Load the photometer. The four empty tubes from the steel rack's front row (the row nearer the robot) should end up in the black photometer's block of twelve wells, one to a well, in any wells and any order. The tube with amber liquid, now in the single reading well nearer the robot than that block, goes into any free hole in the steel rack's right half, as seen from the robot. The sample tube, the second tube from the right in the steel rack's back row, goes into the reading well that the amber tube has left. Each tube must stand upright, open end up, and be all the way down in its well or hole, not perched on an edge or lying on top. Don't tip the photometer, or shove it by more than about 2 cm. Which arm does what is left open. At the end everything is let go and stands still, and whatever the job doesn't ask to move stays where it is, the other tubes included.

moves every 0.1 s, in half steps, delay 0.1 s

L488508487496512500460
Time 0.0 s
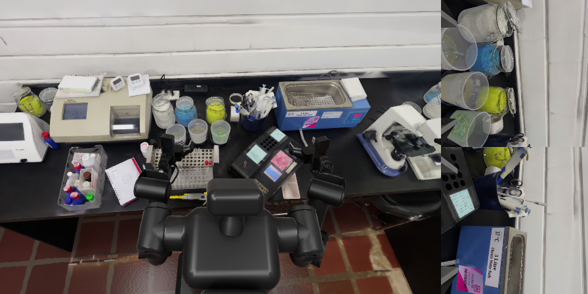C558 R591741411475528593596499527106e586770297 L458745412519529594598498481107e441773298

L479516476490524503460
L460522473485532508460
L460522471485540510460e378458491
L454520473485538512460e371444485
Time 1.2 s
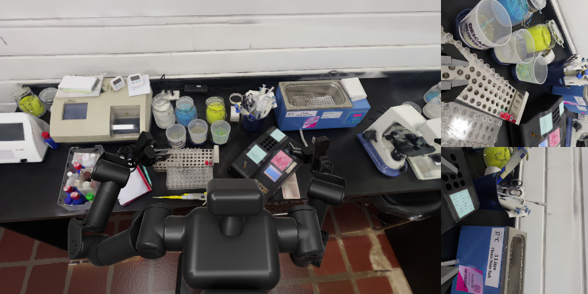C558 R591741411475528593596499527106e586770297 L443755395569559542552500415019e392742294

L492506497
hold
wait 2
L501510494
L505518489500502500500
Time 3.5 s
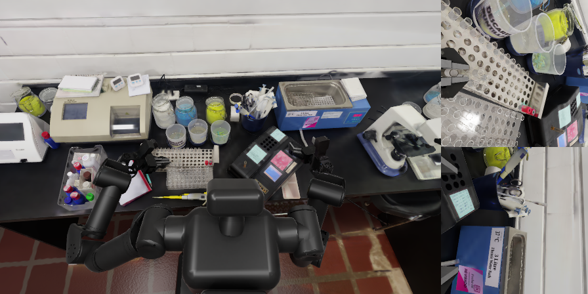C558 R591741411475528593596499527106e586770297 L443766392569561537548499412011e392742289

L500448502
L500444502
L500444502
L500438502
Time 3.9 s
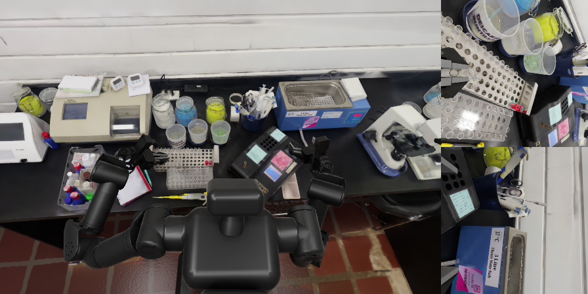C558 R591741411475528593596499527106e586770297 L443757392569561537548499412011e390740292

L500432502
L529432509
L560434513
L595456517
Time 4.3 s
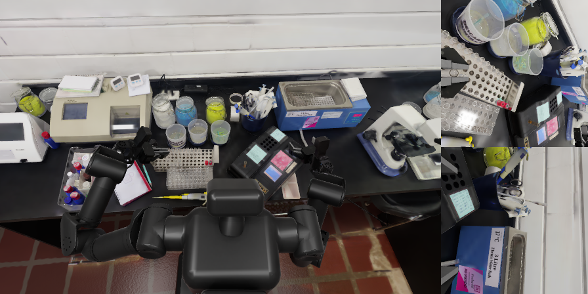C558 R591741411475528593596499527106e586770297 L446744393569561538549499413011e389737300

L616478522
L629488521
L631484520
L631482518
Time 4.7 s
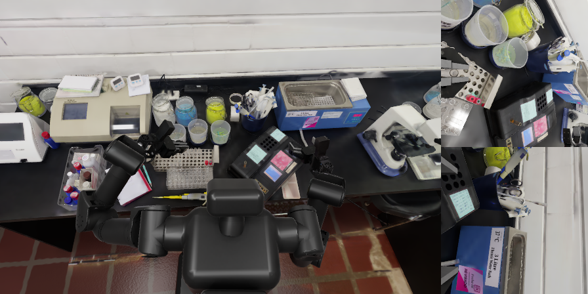C558 R591741411475528593596499527106e586770297 L469741398568562539550499413011e395739319

L631482518e574500610
L631484518e558474598
L624488523
L627488521500502500490
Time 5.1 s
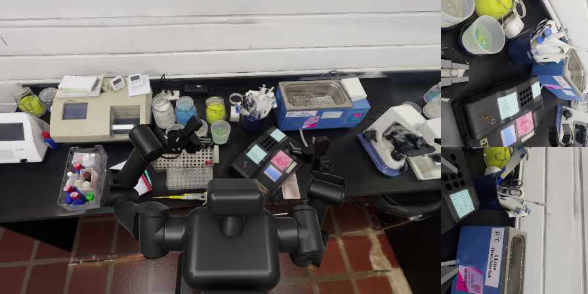C558 R591741411475528593596499527106e586770297 L495739402569561539549500413011e411741340

L627490519e588482574
L625492519e588480564
L625492519
L625492517
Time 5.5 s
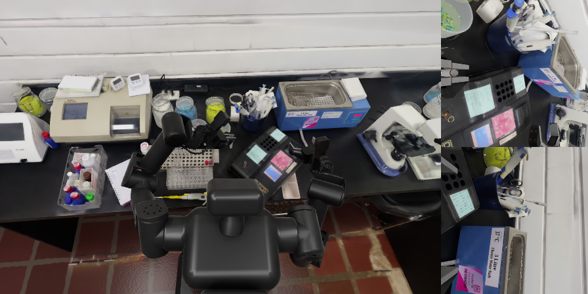C558 R591741411475528593596499527106e586770297 L520738407569561539549500413011e429738355

L625490519
L625492519e577456537
L625492519500500500490e571446534
L617496518
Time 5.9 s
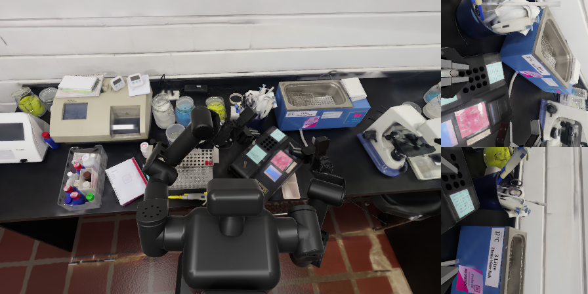C558 R591741411475528593596499527106e586770297 L546736411569561539549499413011e448732362

L615494518
L586496512
L558496509e524448515
L525498507e501462512
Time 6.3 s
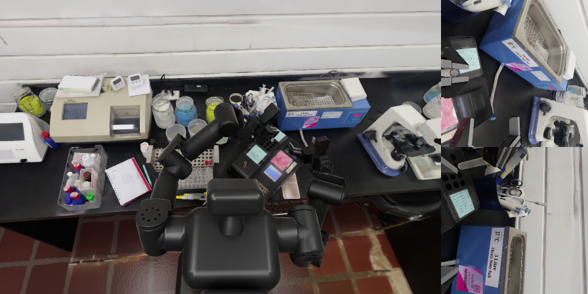C558 R591741411475528593596499527106e586770297 L567735414569561538549499413011e461724366

L503500506
hold
hold
hold
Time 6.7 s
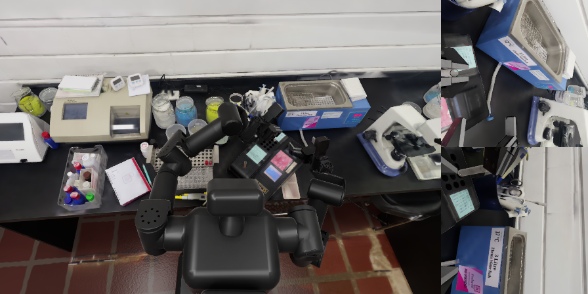C558 R591741411475528593596499527106e586770297 L568735415569561539549500413011e461720367

L502514502
L504530503
L500546502
L500550500e480504500
L500542498e478498503
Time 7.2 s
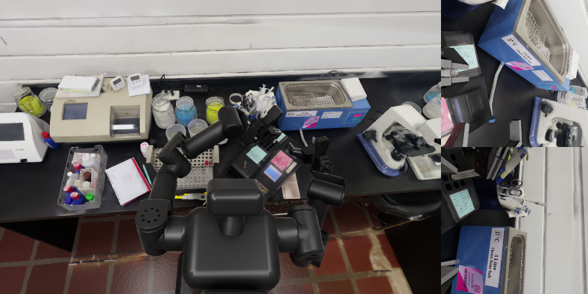C558 R591741411475528593596499527106e586770297 L569741416569561539549500413011e460722367

L496536500
L500530498
L500534498
L500536498
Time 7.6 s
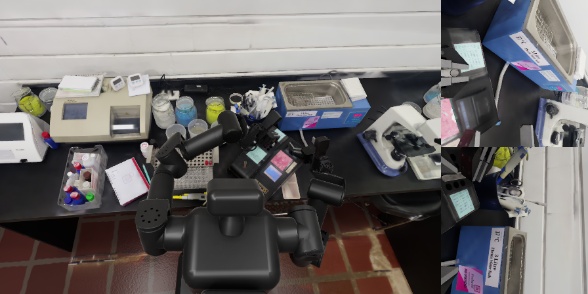C558 R591741411475528593596499527106e586770297 L569748416569561539549500413011e458723366

L500536498e488500501
L500530498e488494503
L498526502
L500514502
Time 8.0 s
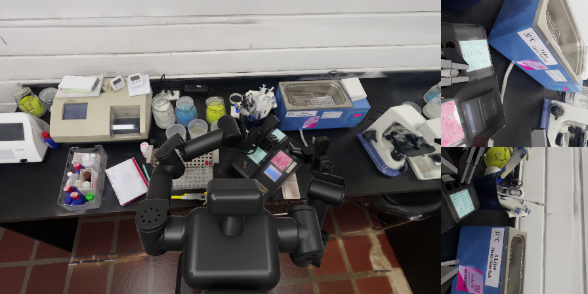C558 R591741411475528593596499527106e586770297 L569754416569561539549500413011e456724366

L500506502
hold
hold
L500500500498500500514
L500500500498500500509
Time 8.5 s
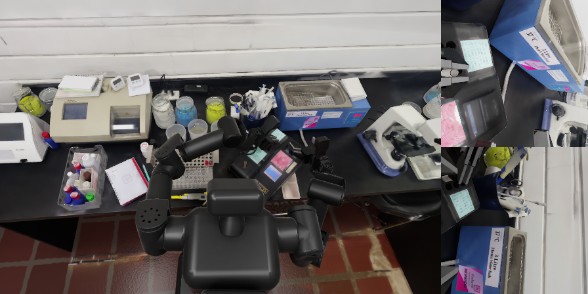C558 R591741411475528593596499527106e586770297 L569755416569561539549500413011e456724366

L500484498500500500506
L502464498
L482454484e475474509
L460456469500504500500e450478506
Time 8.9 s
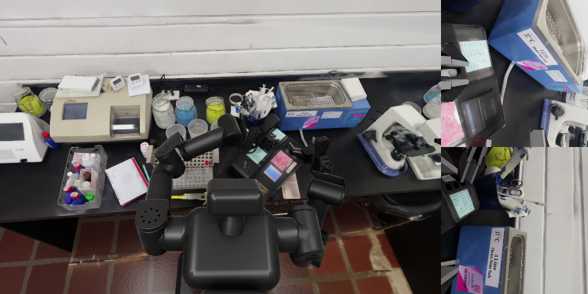C558 R591741411475528593596499527106e586770297 L568751415569562538549499413019e454723366

L430484454502508500500
L418504439502510500500
L409520432498512500500
L411516430498512500500
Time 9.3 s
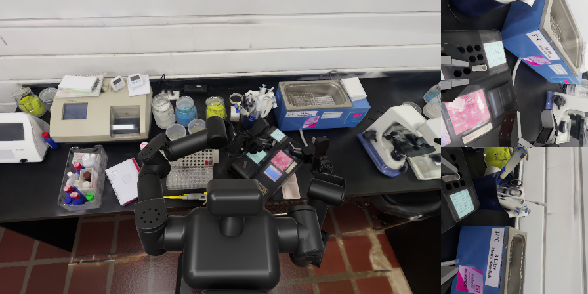C558 R591741411475528593596499527106e586770297 L554749405571561534544500410019e439723365

L414516436500510500500
L420516435500508500500
L440512455
L462506468500504500500
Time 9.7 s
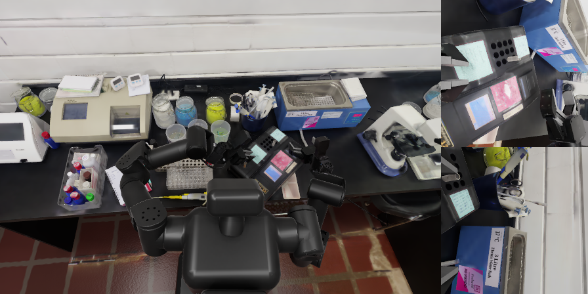C558 R591741411475528593596499527106e586770297 L537752392573562530538500408019e421726358

L482500484
L494498497e497512492
Le503512496
hold
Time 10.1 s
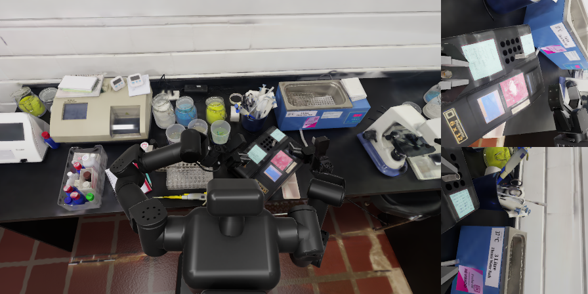C558 R591741411475528593596499527106e586770297 L534753389573562529537500407019e417727355

hold
hold
L500510498
L500520498
L498534496
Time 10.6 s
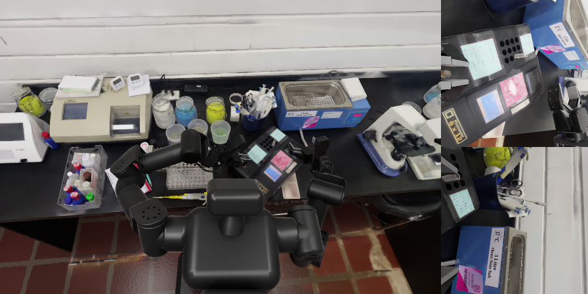C558 R591741411475528593596499527106e586770297 L534754389573561529537500407019e417728354

L498542496
L498530496
L500512496
hold
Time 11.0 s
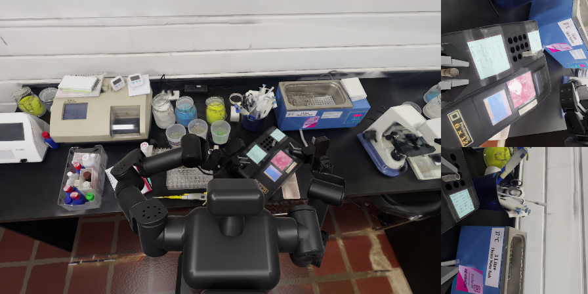C558 R591741411475528593596499527106e586770297 L534760389573562529537500407019e416731353

hold
L500502502500500500481
L500502502500500500481
L500502500498500500490
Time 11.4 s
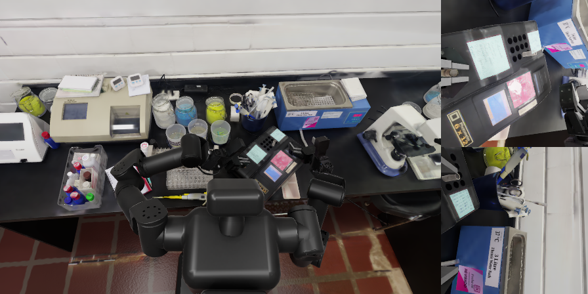C558 R591741411475528593596499527106e586770297 L534760389573562529537500407011e416731353

L500502500498500500490
L500492502500500500490
L500482502
L502468504
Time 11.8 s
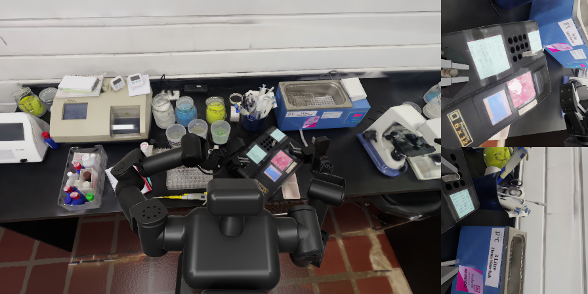C558 R591741411475528593596499527106e586770297 L534759389573562528537499407011e417730353

L502462504
L500458504
L500456504
L485438506502498498490
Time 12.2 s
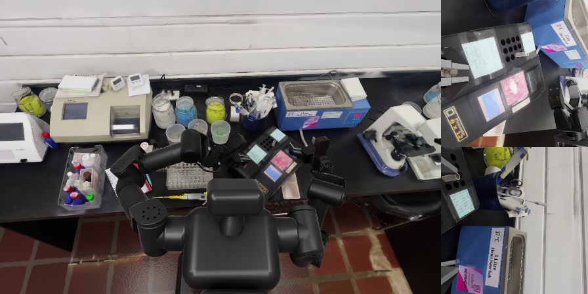C558 R591741411475528593596499527106e586770297 L534752389573562528536499407011e417727355

L467422508502496498490
L427444517502492500490
L399476518502490500490e428492450
L385496518500488500490e419498431
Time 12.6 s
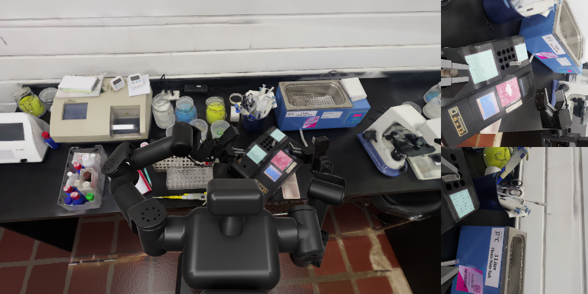C558 R591741411475528593596499527106e586770297 L524741390573562531540499408010e410721352

L387498516500488500490
L387498516502488500490
L387498516502488500490
L385504516500488502490
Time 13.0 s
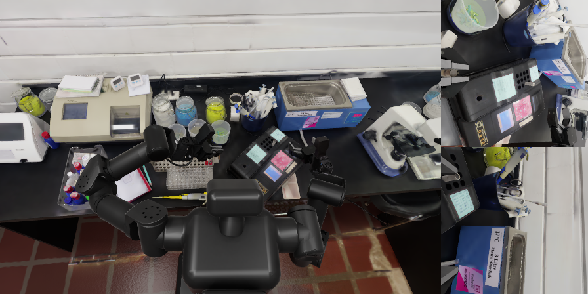C558 R591741411475528593596499527106e586770297 L501741393570561536546499411010e394718336

L385506516500488502490
L395520513502490500490
L405532512500492500490
L430536504498494502490e481472444
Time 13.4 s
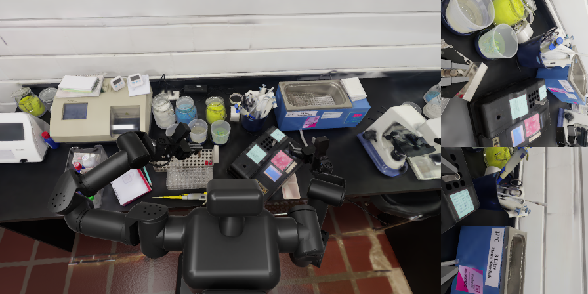C558 R591741411475528593596499527106e586770297 L479743396568561541552500415010e382709318

L452530504
L480516500
L492506501
hold
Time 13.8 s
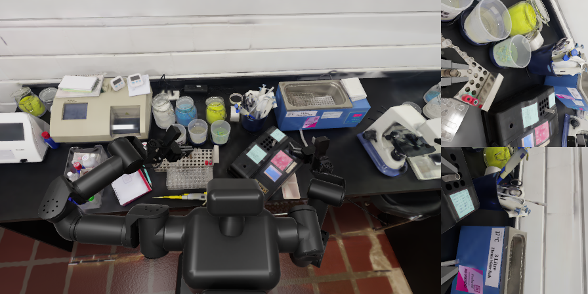C558 R591741411475528593596499527106e586770297 L471748397566561543554500416010e380706311

hold
L498518500
L500536500
L500542496
L500534498
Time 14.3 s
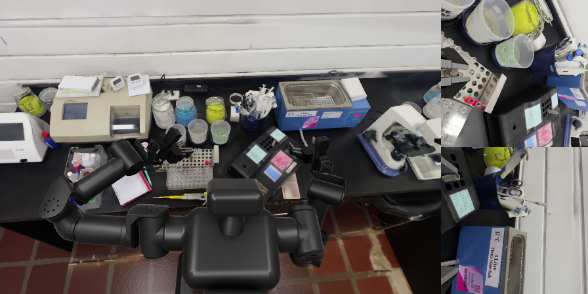C558 R591741411475528593596499527106e586770297 L470752397566561543554500416010e380706311

L500534500
L500536500
L502536498
L502534498
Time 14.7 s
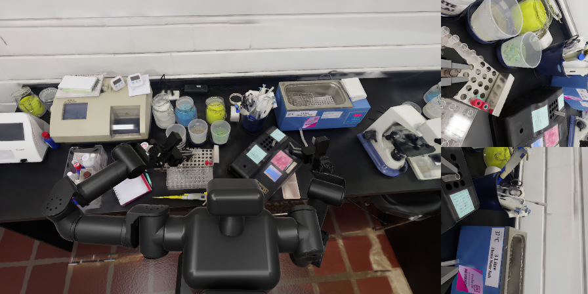C558 R591741411475528593596499527106e586770297 L470759397566561543554500416010e380708311

L500534498
L500536500
L502532500
L502526500
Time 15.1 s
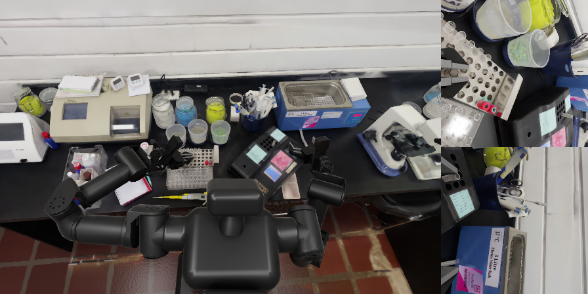C558 R591741411475528593596499527106e586770297 L470766397566561543554500416010e381711311

L500512502
L500504500
hold
hold
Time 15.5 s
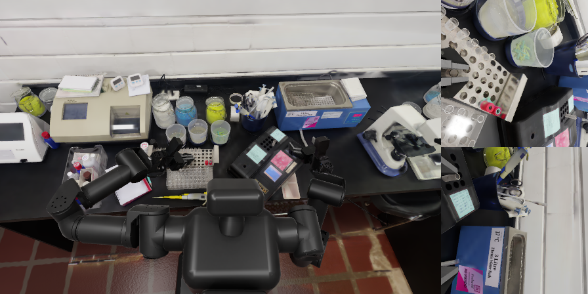C558 R591741411475528593596499527106e586770297 L470768397566561543554500416010e381712311

L500500500500500500514
L500500500500500500509
L500482500500500500506
L500466500
L504456514498518504500
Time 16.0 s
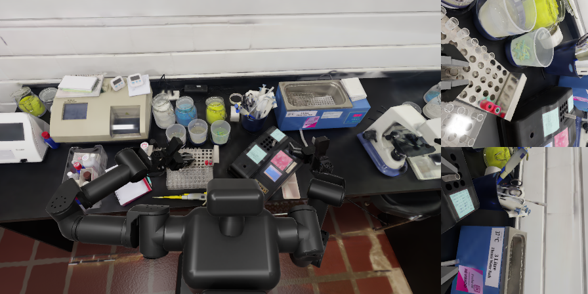C558 R591741411475528593596499527106e586770297 L470766397566562542554499416019e381712312

L509456521497534506500
L511466541501538506500
L511486545501540508500
L515498544499540508500
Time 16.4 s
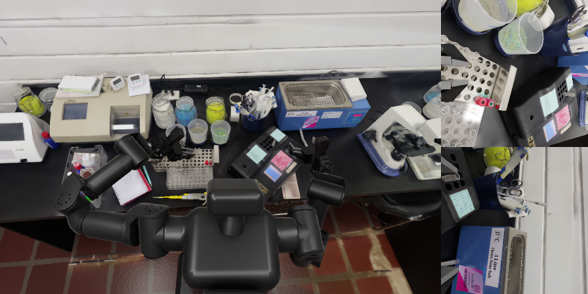C558 R591741411475528593596499527106e586770297 L472761401572566523531499405019e385716320

L515500544499540508500
L515500542501532506500
L513500541500524504500
L507500523500512502500
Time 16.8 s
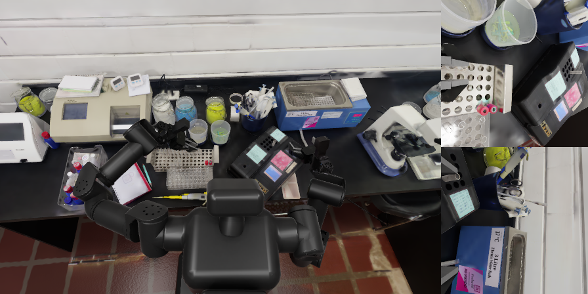C558 R591741411475528593596499527106e586770297 L475761408571570503504499400019e393722333

L503498510
hold
hold
L500512502
L500524504
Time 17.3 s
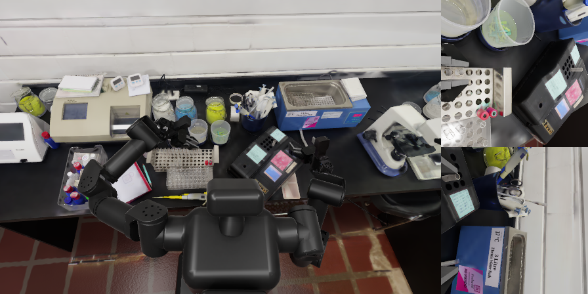C558 R591741411475528593596499527106e586770297 L476761411571570501501500400019e395723336

L500536500
L500540498
L500526498
L502510500
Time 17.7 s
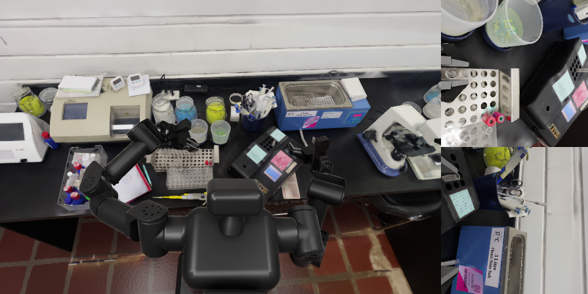C558 R591741411475528593596499527106e586770297 L475768411571571501501500400019e395725336

hold
hold
hold
hold
L500500500500500500481
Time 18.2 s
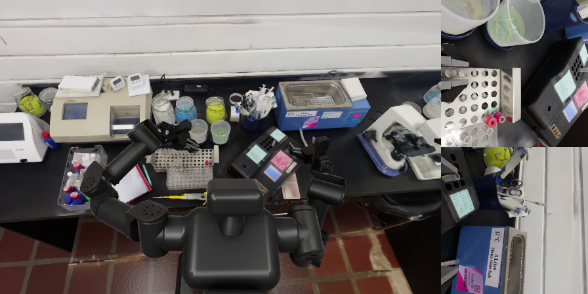C558 R591741411475528593596499527106e586770297 L476768411571571501501499400019e396725336

L500500500500500500481
L500500500500500500490
L500500500500500500490
L500486502500500500490
L500472502
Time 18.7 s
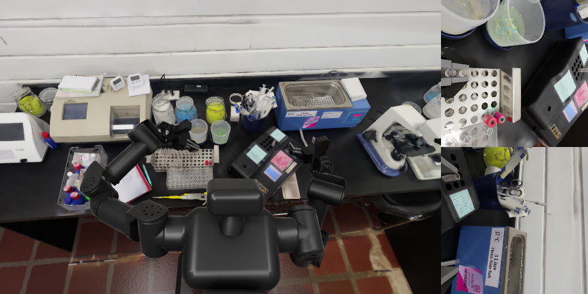C558 R591741411475528593596499527106e586770297 L475768411571571501501499400011e396725336

L502454502
L500446500
L498444500
L498444500
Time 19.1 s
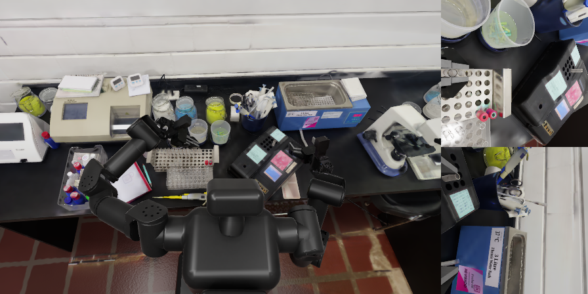C558 R591741411475528593596499527106e586770297 L476760411571571500501499400011e395722337

L500438500
L500432502
L521432493502498500490
L542434485502494500490
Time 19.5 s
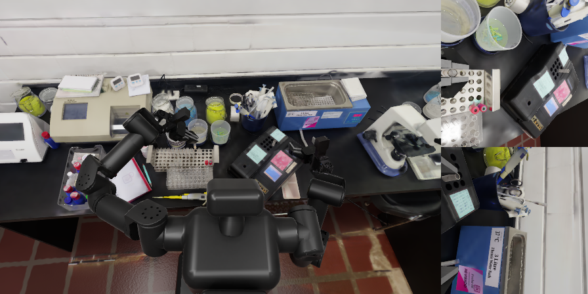C558 R591741411475528593596499527106e586770297 L476748411571571501502499400011e395718339

L575460471502494500490
L594484462502492500490e536526532
L605496453500492500490e549540538
L605496453500492498490
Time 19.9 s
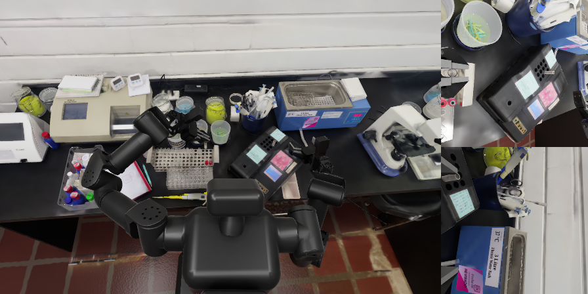C558 R591741411475528593596499527106e586770297 L491742406570571507510500400011e401720345

L603496455500490498490
L601496455500490498490
L603496453500492498490
L603500455498492498490
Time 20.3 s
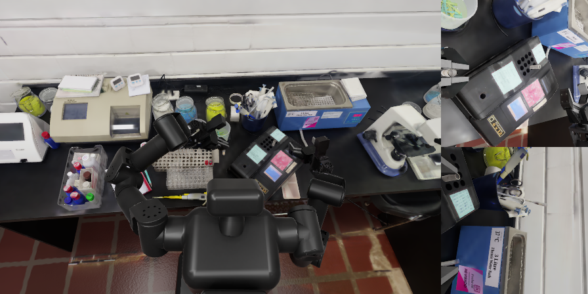C558 R591741411475528593596499527106e586770297 L512742398568572514519501402011e416729353

L597510456498494496490e566504528
L585520468500492500490
L565524472498496500490
L544520477
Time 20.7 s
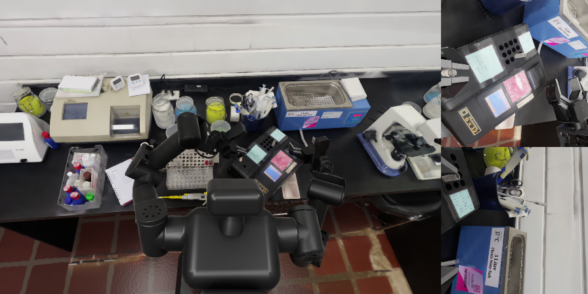C558 R591741411475528593596499527106e586770297 L530744391569571518525501403011e431733359

L517512490e500494504
L505506491e488488503
L494502503
hold
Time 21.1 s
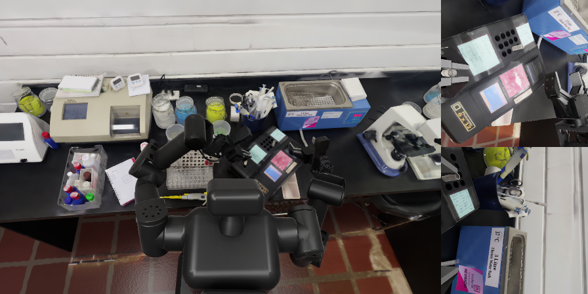C558 R591741411475528593596499527106e586770297 L534746389569571517525500403011e434733359

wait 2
L498512498
L498522498
L498530496
L500530496e467486496
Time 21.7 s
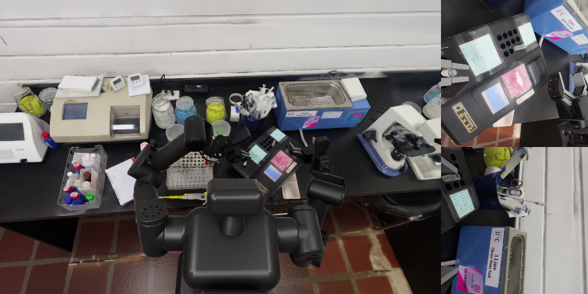C558 R591741411475528593596499527106e586770297 L534749389569571517525500403011e432734359

L500530498e464478498
L496530500
L498528498
L500528498
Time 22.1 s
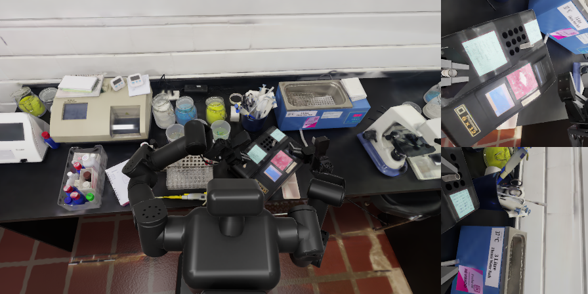C558 R591741411475528593596499527106e586770297 L534754389569571517525500403011e427732358

L500528500e482490498
L502526498e482486500
L498516500
L498506500
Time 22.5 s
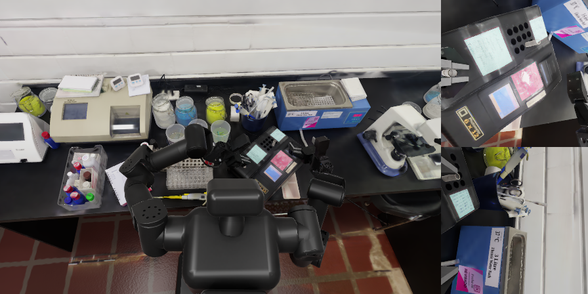C558 R591741411475528593596499527106e586770297 L534759388569571517525499403011e425731357

hold
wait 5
L500498500500498500514
L500498500500498500509
L502482498500500500506
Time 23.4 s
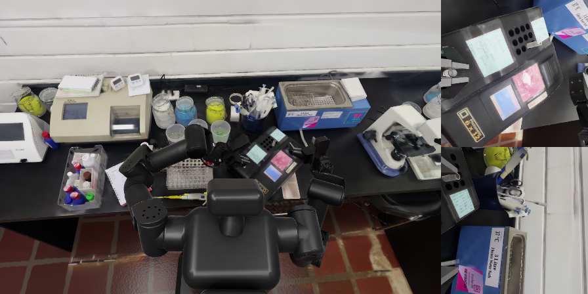C558 R591741411475528593596499527106e586770297 L534759389568571518525500403015e424731357

L502466498
L472456505502498498500e472468501
L442458507502496498500e442464487
L404482510502492498500
